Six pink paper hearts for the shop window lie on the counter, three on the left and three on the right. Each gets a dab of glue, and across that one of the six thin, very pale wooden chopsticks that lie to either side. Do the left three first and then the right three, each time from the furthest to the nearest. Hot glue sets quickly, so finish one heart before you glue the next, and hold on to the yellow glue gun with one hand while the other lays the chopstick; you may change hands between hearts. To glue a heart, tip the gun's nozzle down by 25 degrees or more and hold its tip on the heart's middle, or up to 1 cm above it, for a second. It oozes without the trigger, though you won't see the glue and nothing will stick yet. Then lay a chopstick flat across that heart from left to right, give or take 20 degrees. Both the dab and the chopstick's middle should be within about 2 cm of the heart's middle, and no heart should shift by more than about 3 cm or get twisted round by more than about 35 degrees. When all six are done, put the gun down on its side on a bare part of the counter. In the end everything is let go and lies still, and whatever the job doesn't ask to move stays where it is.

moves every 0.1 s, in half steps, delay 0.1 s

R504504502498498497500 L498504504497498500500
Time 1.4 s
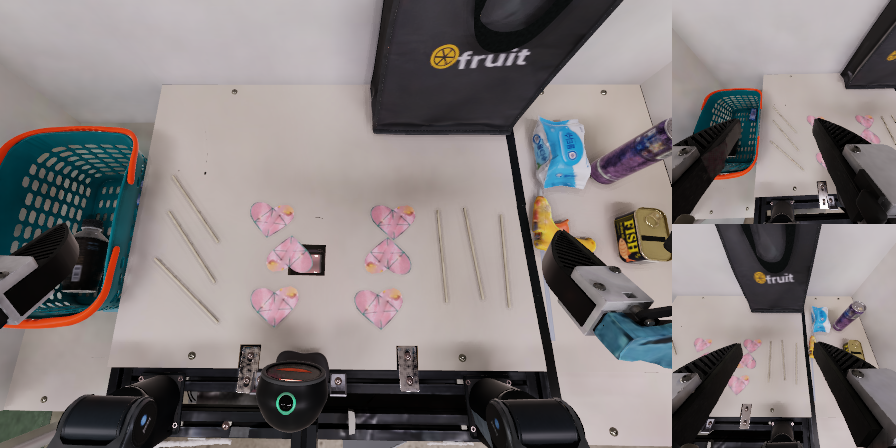C574 R563569264498565576600501502096 L424570266504565576600500495096

R505506504495498494500 L499508508
R518522514489494483460 L495522519490492497460
R530536522482492473460 L490536530485486494460
R545552529476486465468 L486550538481480492460
R554560531471484462487 L484558542481478492460
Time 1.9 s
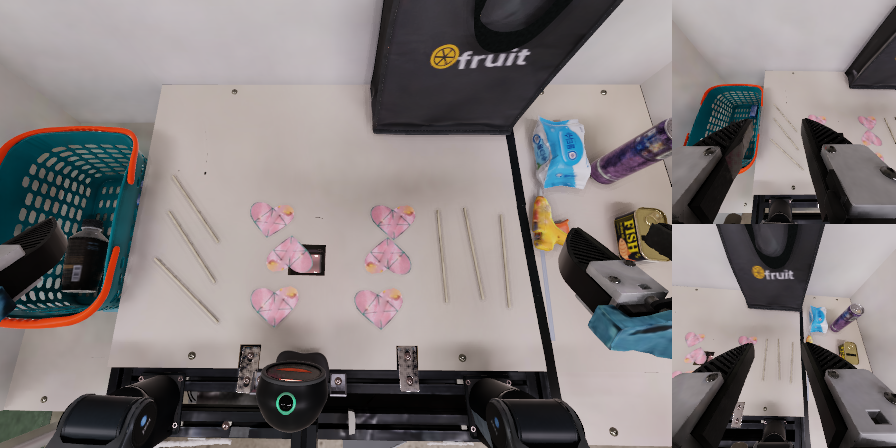C574 R567573266503570571599490506054 L422574269501570571600497501050

R560562529470480460500 L487558545482478493470
R555564529469478466500 L487560548482478493486
R557564525467476467500 L488560547482476493500
R558564523468474469500 L488562547484476495500
R561564521469472473500 L490566546484476495500
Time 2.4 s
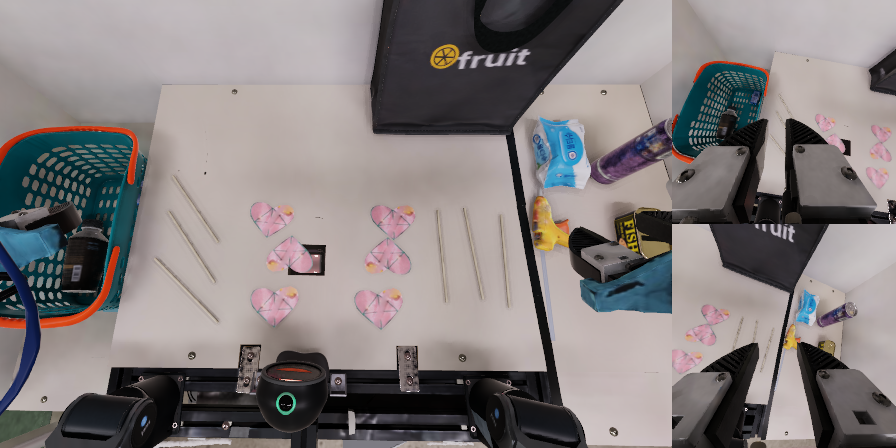C574 R578586271512583555592470526051 L419586277493580560598494518021

R565564518468472474500 L491568547485476497500
R565566516467468477500 L494572548485476497500
R564566514467468480500 L495574549485476497500
R566570510468466484500 L498574550486476498500
R565568508467464487500 L499574548488476497500
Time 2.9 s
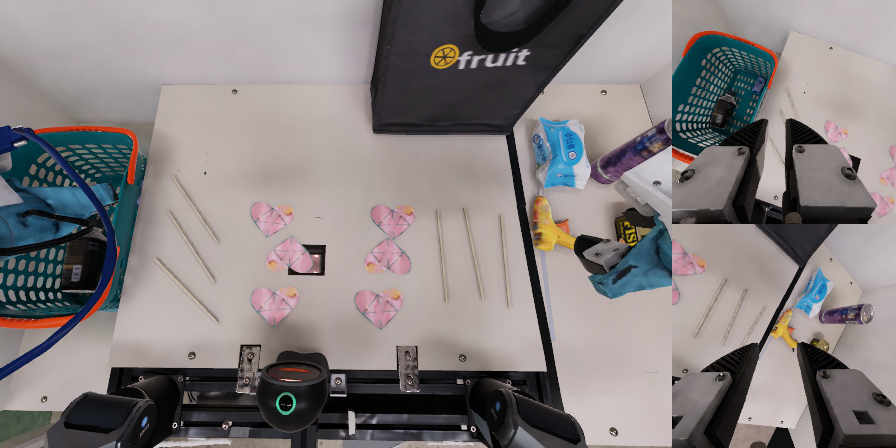C574 R590600273514592536579468552051 L418602286486587547593496535021

R563570507469462489500 L504576548489478499500
R563572507470460493500 L505576546489478499500
R563570507472460496500 L508576547489480499500
R562570508473458498500 L510576545492482499500
R543544510483472498500 L507548532496488498500
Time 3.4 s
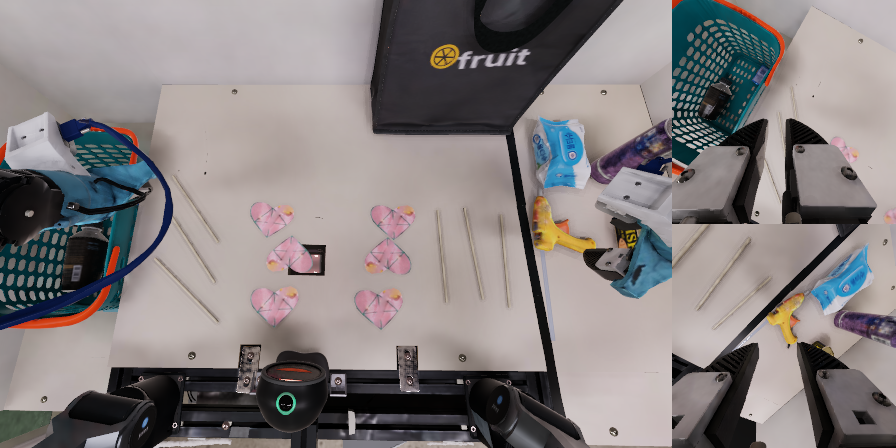C574 R602616273509598517560481577051 L418618294480591535587500550021

R540546512486470501500 L510546535497488500500
R544552511484468502500 L511552537496488498500
R537542509487474500500 L510542533499490498500
R531542511488474501500 L510538533499492498500
R530540512491478502500 L510534533500492497500
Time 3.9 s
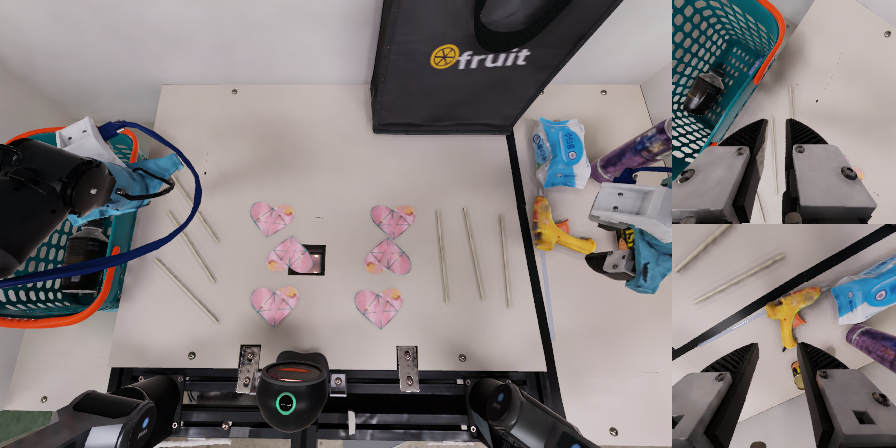C574 R607625275504600508544491589051 L419628299478593530583501556021

R533542513491476502500 L512534531499494498500
R529536511492480503500 L511528527500494497500
R524530512494484502500 L508522524
R520524510496486501500 L509518521502496499500
R516520508496490501500 L507514520
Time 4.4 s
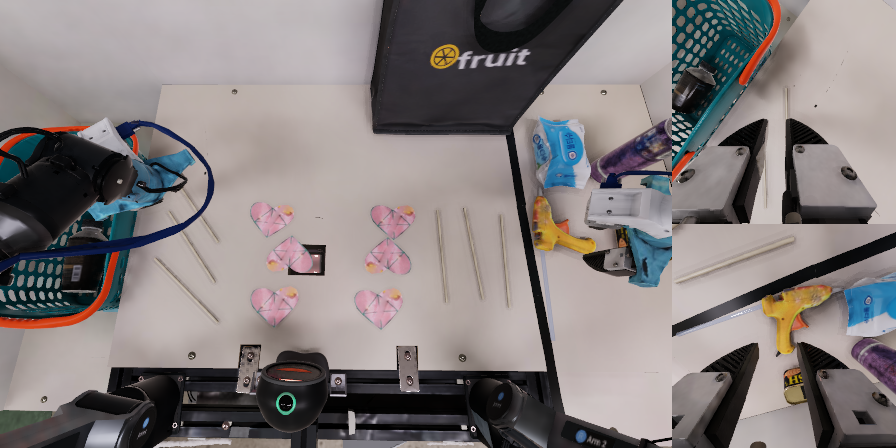C574 R611632277501600503532497595051 L421634303478594528580501560021

R516518508497490500500 L506512518
R516516508497492500500 L506512518502498499500
R515516506497492500500 L506510518
R515514506498492501500 L507508515
R514512505498494501500 L505506514502498499500
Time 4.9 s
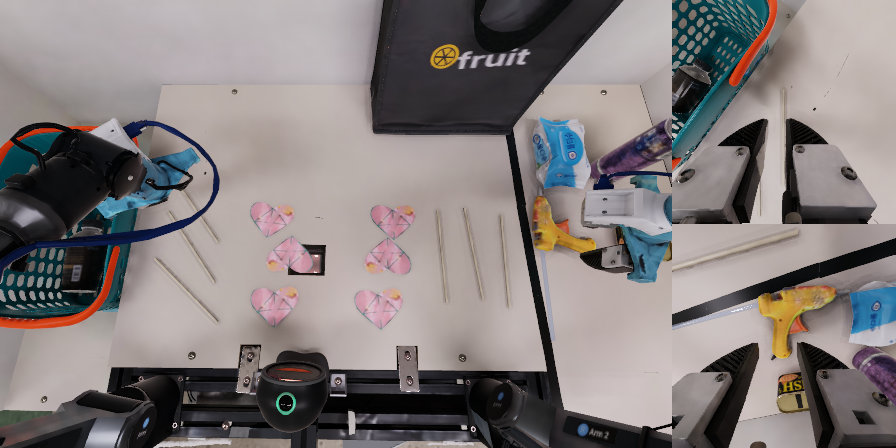C574 R612636278499600501527500596051 L421636304478594527579501561021

R512508503 L506504511
R510504503 L506502511
R508502501 L505500509
R510502503 L505500509
R507502502 L505500509
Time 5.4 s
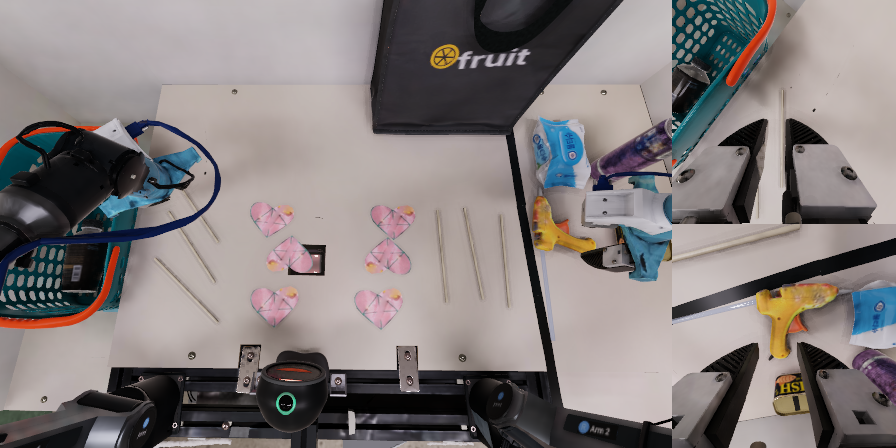C574 R613636278499600500525500597051 L421637305478594527579501561021

R504502502 L505500509
L503500508
L502500503
hold
hold
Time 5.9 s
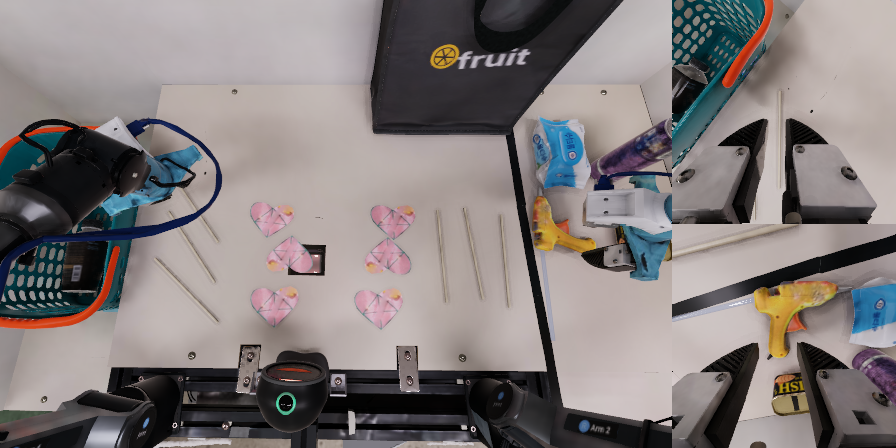C574 R614637279499600501525500597051 L422637306479594527579500561021

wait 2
R500508497
R500514497
R502528496
R500540493
R497544490
R495542491
R497532492
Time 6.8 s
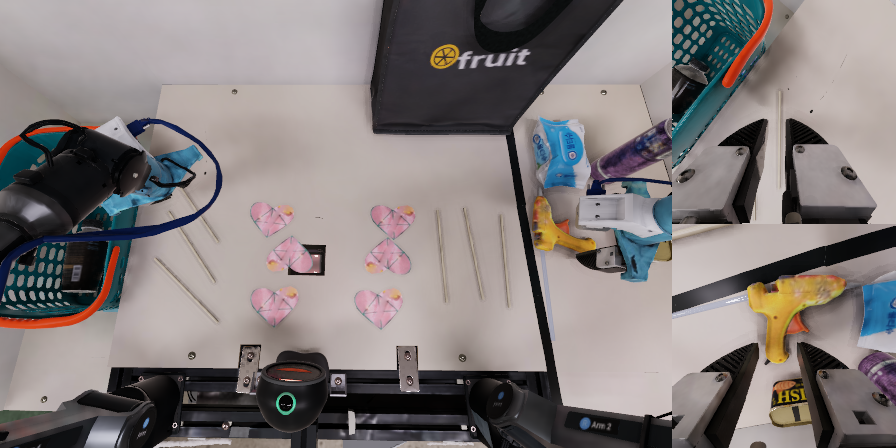C574 R615643279500600501525499597051 L422637306479594527579500561021

R495524494
R495514494
R494508492
R494506492
R494506492
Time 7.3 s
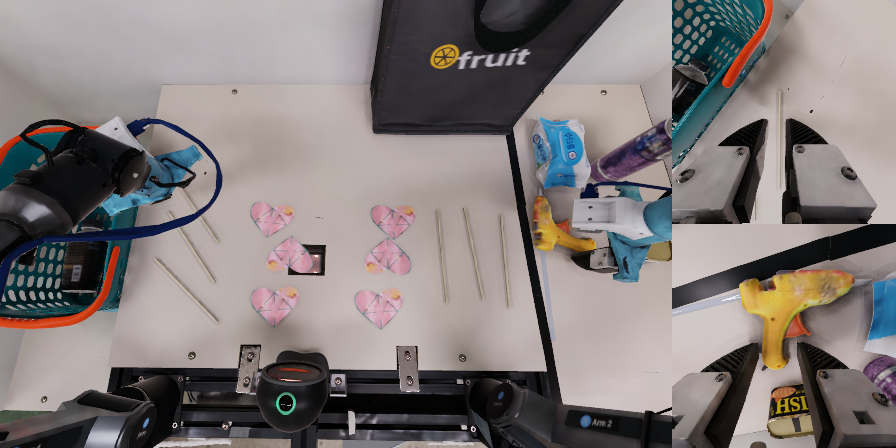C574 R615645279500600502525498597051 L422637306479594527579500561021

R493506490
R494506492
R496502495497500500460
R499500496499500498460
R497498487500500500464
R497496477500500500468
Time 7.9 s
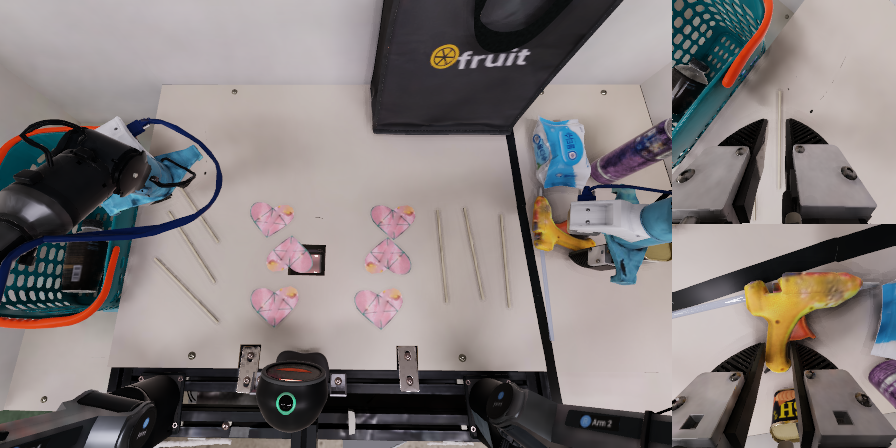C574 R615646278500600501525499597032 L422637306479594527579500561021

R497488470500500500468
R496480468500498500468
R482468476498500501490
R468460484497502502490
R442466487495506506490
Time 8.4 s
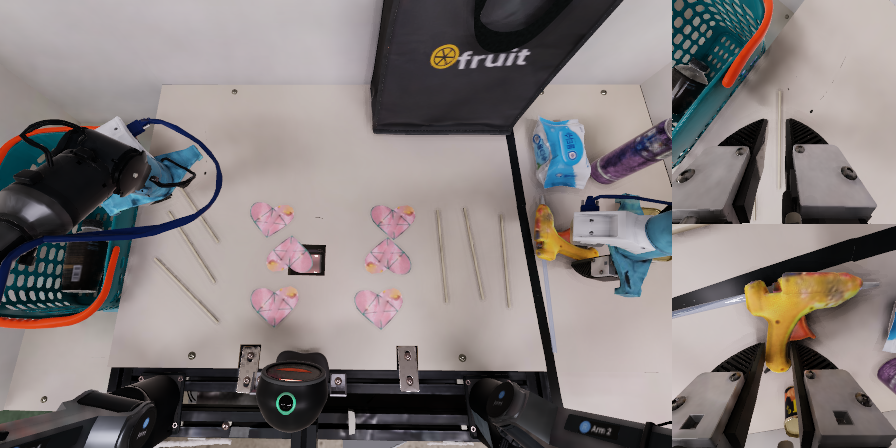C574 R613643273499600500525500597032 L422637306479594527579500561021

R420476488492508509490
R413484489492508509490
R409486489493508510490
R405486492493510510490
R404486493494510512490
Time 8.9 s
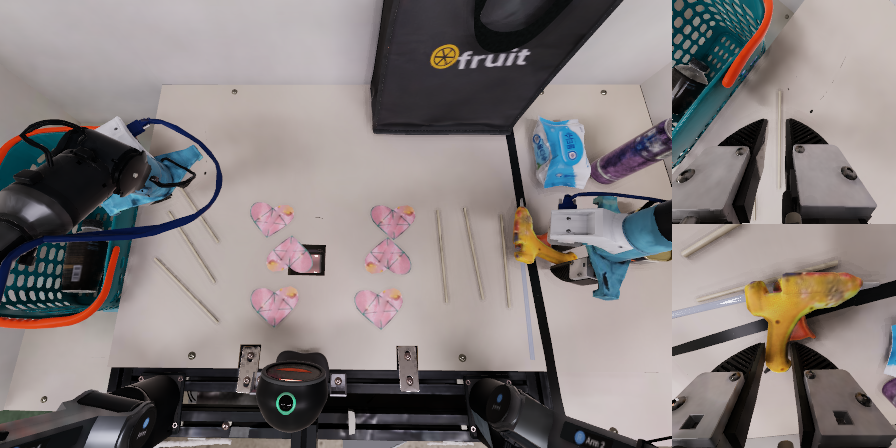C574 R597640270494600494528507596032 L422637306479594527579500561021

R425486494495510509490
R424486493495508509490
R417486493493510510490
R405486492493510510490
R423488491495508509490
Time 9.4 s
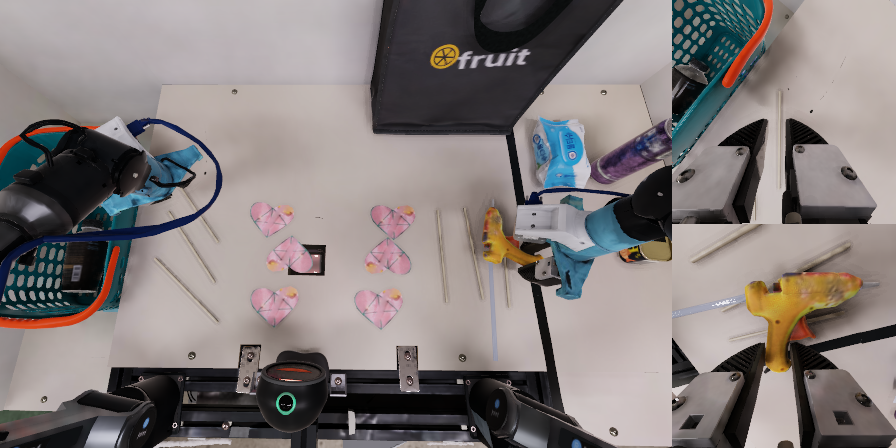C574 R582639269489599490532513594032 L422637306479594527579500561021

R423486491496508511490
R417486491494508512490
R407486491493510513490
R423486491493508510490
R423486491493508510490
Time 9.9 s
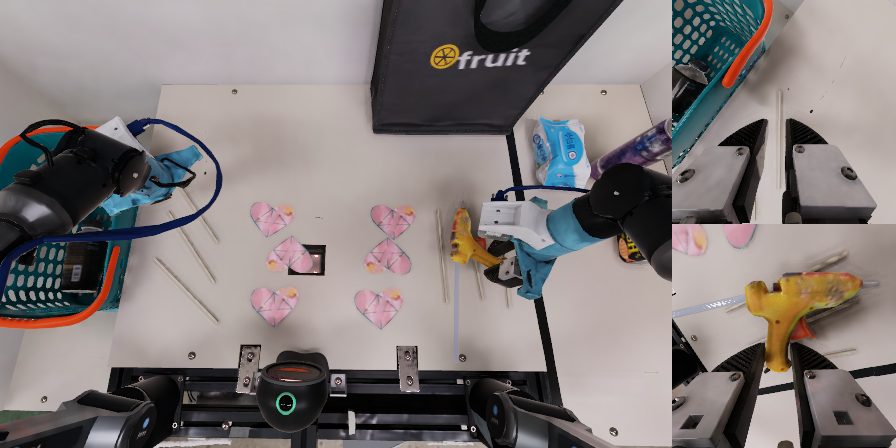C574 R566639268482597487536519591032 L422637306479594527579500561021

R417484491493508510490
R406484489491510512490
R424484490493508510490
R423484488493508510490
R416484489493508510490
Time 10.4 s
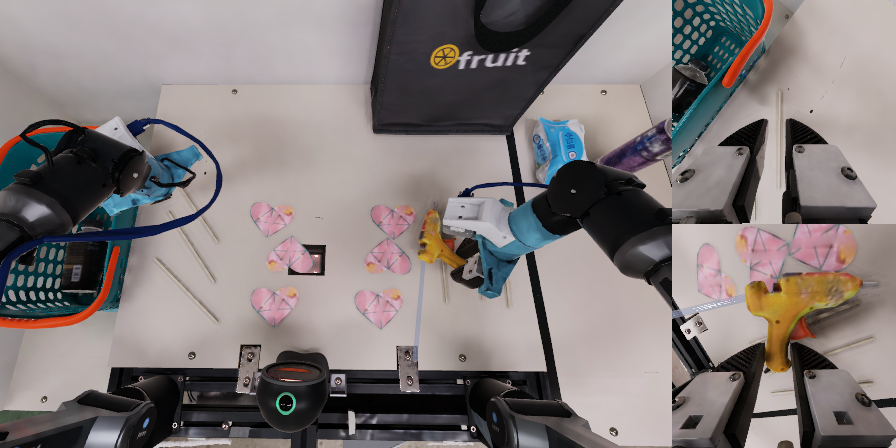C574 R552638267477596483539525589032 L422637306479594527579500561021

R406484489491508512490
R425484492493508510490
R425484494494508512490
R416484496494508512490
R405484498493508513490
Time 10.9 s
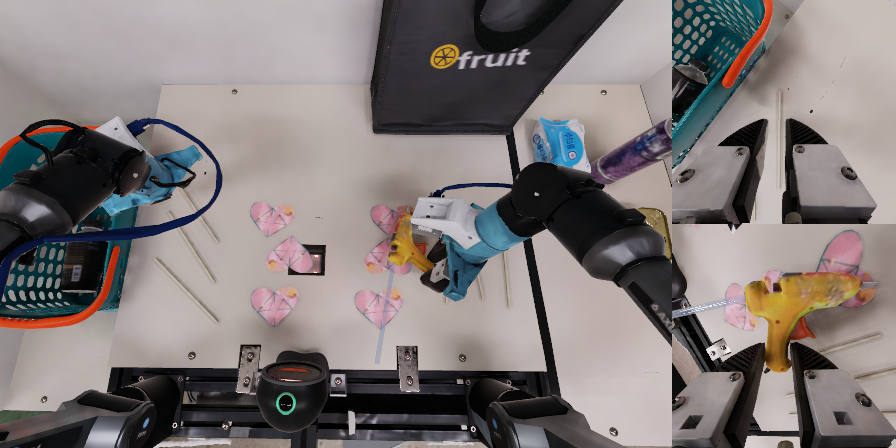C574 R537636265471594480541531585032 L422637306479594527579500561021

R423486501496508511490
R422484504496508511490
R415484505496508511490
R404482503494510512490
R422484504496508511490
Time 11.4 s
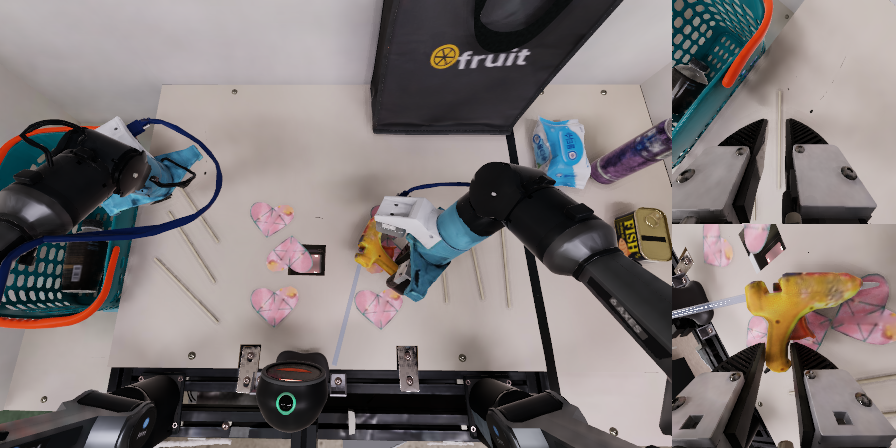C574 R522635263465591476543538582032 L422637306479594527579500561021

R422482504496508511490
R414482503497508512490
R402482504495510514490
R422482504497508512490
R420482504494508512490
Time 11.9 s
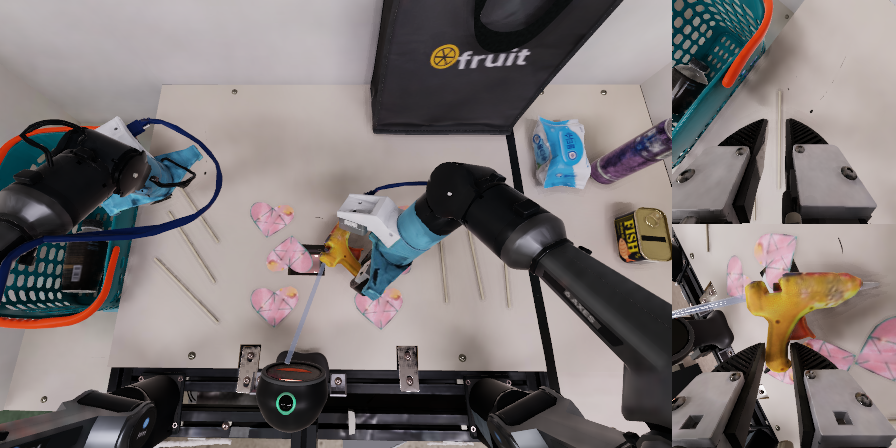C574 R507634262459587474545544578032 L422637306479594527579500561021

R414480503494508512490
R401478503495510514490
R421480503497508512490
R420478501495508514490
R413478501495508514490
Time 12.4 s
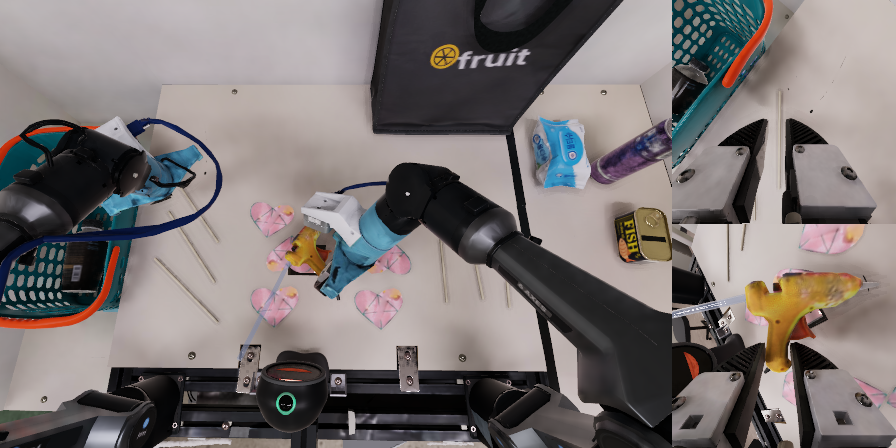C574 R493633262454584472546550574032 L422637306479594527579500561021

R404476503495510514490
R420476501497508512490
R428476502496508511490
R436478502496506511490
R437478503496506511490
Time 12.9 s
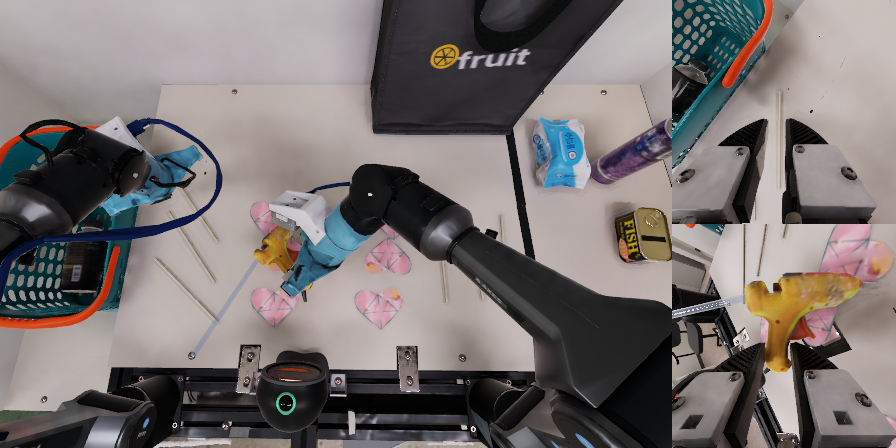C574 R480632262449581471547555569032 L422637306479594527579500561021

R443478501497504512490
R450478501499504511490
R456478501500504510490
R465480504500504507490
R470480503500504507490
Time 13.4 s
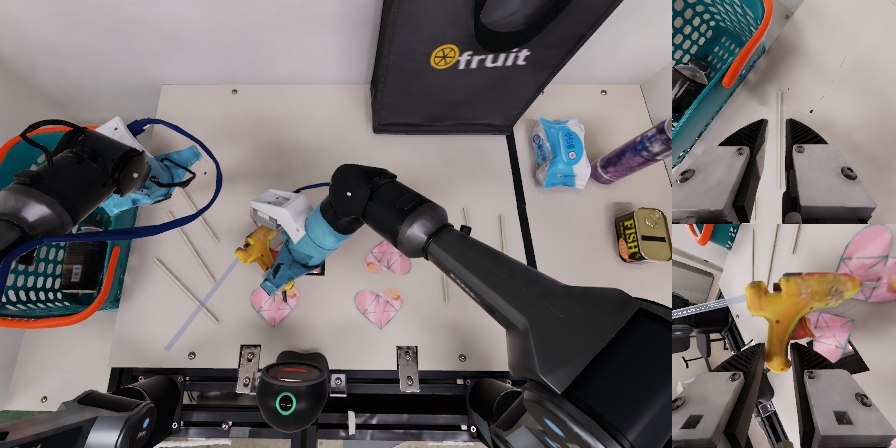C574 R473631262446579470547558567032 L422637306479594527579500561021

R470480503499504508490
R466478501499502508490
R464478502500502510490
R467478503502502509490
R474478502500502507490
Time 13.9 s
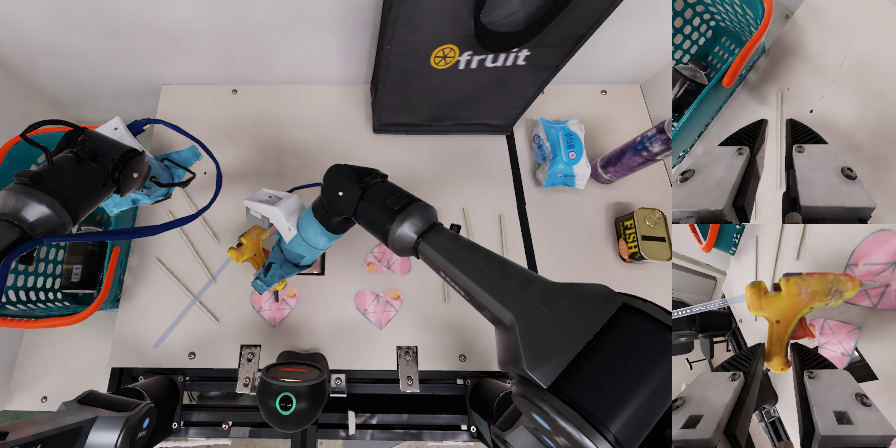C574 R470631261444577470547559566032 L422637306479594527579500561021

R478480501500502507490
R481480502500502507490
R482480503502500506490
R484482502502500506490
R484482502502500506490
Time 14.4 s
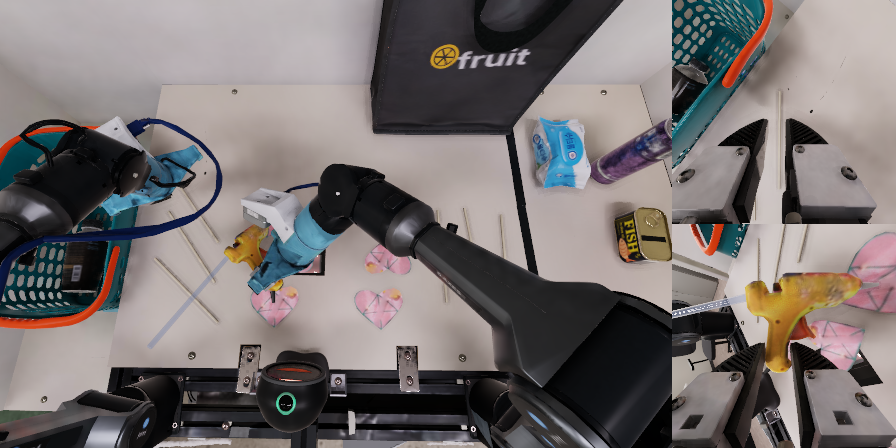C574 R469631262444577470547560565032 L422637306479594527579500561021

R488484501
R491488502
R496492501
R497494500
hold
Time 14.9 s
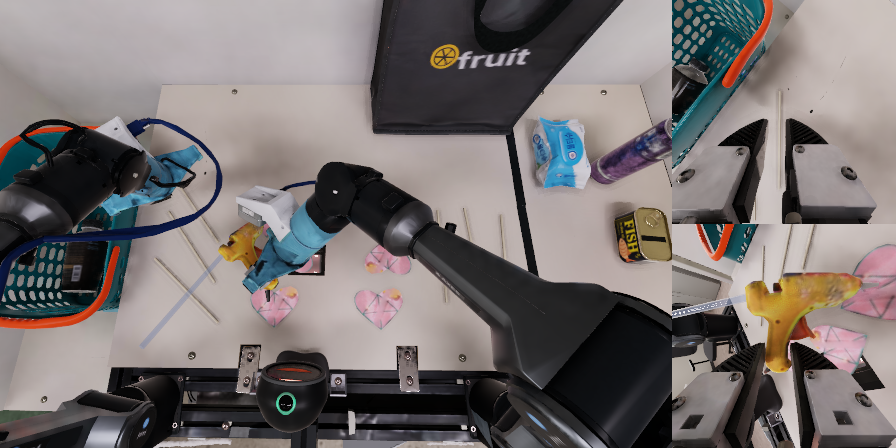C574 R467629262442576470546560565032 L422637306479594527579500561021

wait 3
R501504502 L498502504495500496500
R501510502 L496504505491500495500
R500520503 L491510512479500486500
R502530503 L485516514470500478500
R504538499 L485524514464502472500
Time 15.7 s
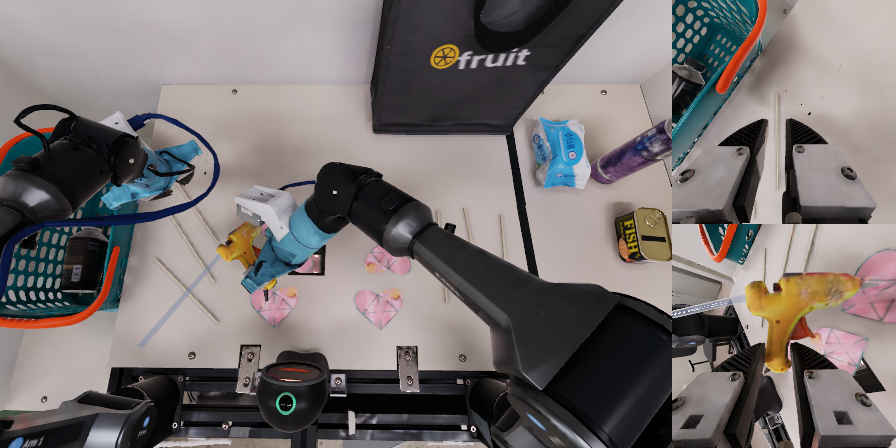C574 R466629262441575471545560566032 L421638308484597520579500561021

R506542498 L490528510464502472500
R508536497 L495520504473502481500
R508528497 L499518498481502485500
R506524495 L502516496486500488500
R506522495 L503516498489500489500
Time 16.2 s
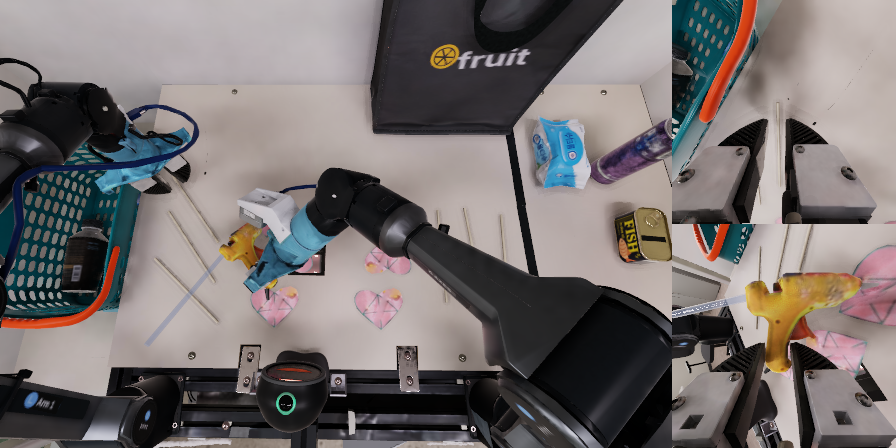C574 R466633263441575472545560567032 L419643311497600503580501560021

R506522495 L503516498491500492500
R506520495 L502514496494500495500
R506518495 L500512497
R508518497 L502508499
R508518497 L502508499
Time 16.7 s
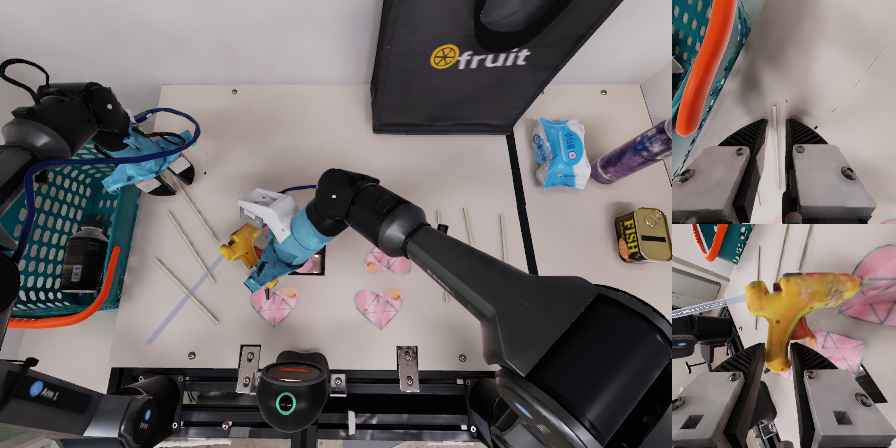C574 R466634263441576472545560567032 L419647311499600500580501560021

R506514495 L503506498
R505510496 L503504498
R502504499 L502504499
L500504497
L500504497
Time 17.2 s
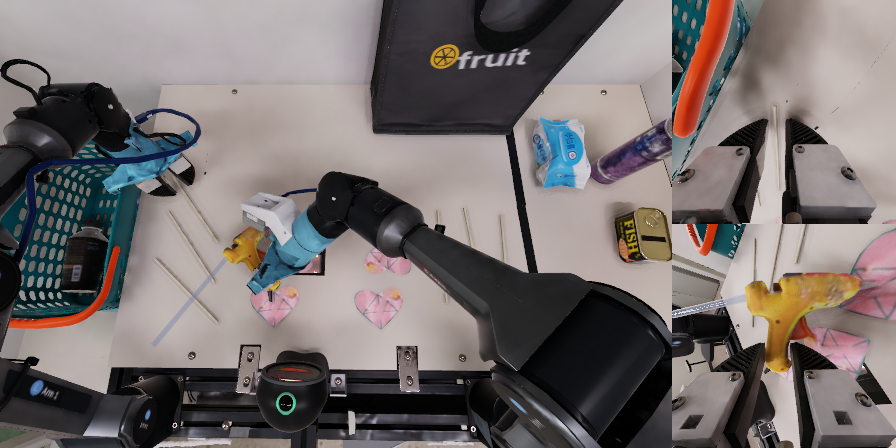C574 R467636262442576471545560566032 L419647311499600500580501560021

L503504498
L502504499499500498479
L500504497499500498479
L500504497499500498491
L500504497
hold
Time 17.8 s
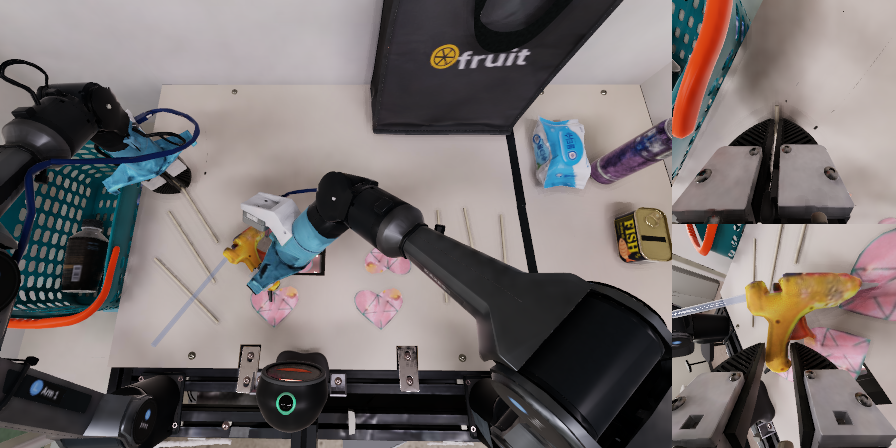C574 R467636262442576471545560566032 L419647311500600500580500560003

L500504497
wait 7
R502490499 L500492497
R502482499 L500484497
R513464485497502500490 L504466495498496501497
R528448471496504501490 L506450495500494500497
R545450450494506502490 L518450491500482500497
R558466438491506502490 L528454491506472501497
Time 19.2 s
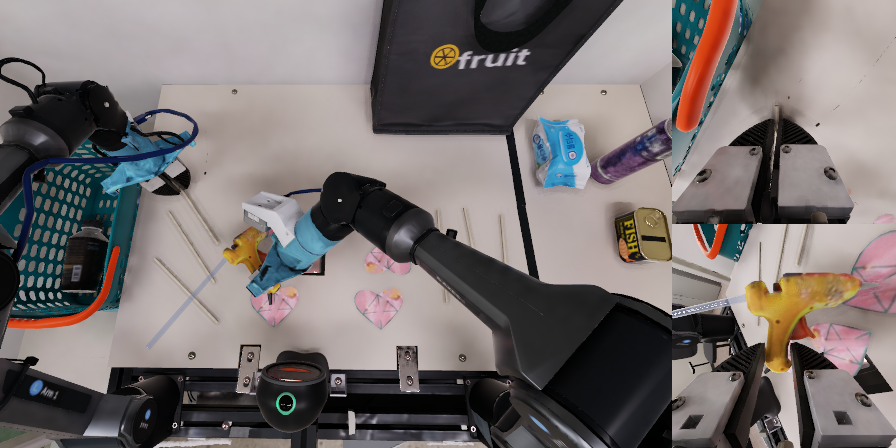C574 R470630259440575472546561564032 L420645309501600497578501563003

R549482445491506502490 L531460494506474501497
R538488458492504503490 L542470486506468501497
R531488468495504504490 L552476475504460499497
R519488483 L562478470504452499497
R508490491 L565478473506450501497
